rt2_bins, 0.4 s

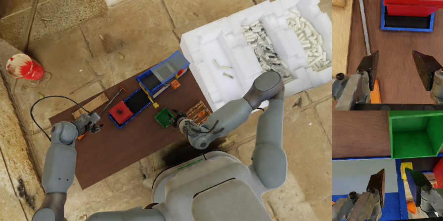R 353 -9 306, 57 21 -80, -35 94 0, 29. L 457 375 289, 10 -27 -96, -93 -36 1, 45. Camera 275 58 1493, 8 -4 -100, -38 -92 0

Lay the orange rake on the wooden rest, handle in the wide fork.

0 128 128 128 128 128 128 181 127 165 117 147 135 136 138
